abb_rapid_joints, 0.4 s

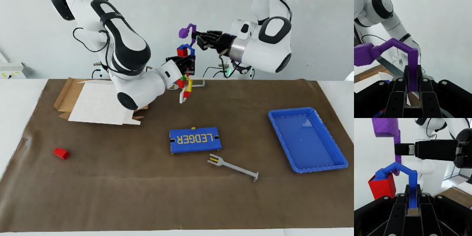R joints -9 23 38 -92 61 77 -121, 377 37 343, -77 62 -14, 61 79 12, 14. L joints -33 -9 12 -120 -73 72 121, 307 53 399, -62 -77 -12, -77 63 -11, 14. Camera 1041 -46 876, -58 3 -82, 2 100 2
T_ROB_R: MoveAbsJ [-9.1,23.4,38.2,-92.2,60.7,77.3,-121.0], vmax, fine, tool0;
T_ROB_R: g_MoveTo 13.9;
T_ROB_L: MoveAbsJ [-33.0,-9.4,12.4,-120.2,-72.5,72.5,121.0], vmax, fine, tool0;
T_ROB_L: g_MoveTo 13.7;

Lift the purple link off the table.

T_ROB_R: g_MoveTo 0.2;
T_ROB_L: MoveAbsJ [-32.9,-8.5,12.4,-119.2,-72.1,72.4,121.0], vmax, fine, tool0;
T_ROB_L: g_MoveTo 0.0;
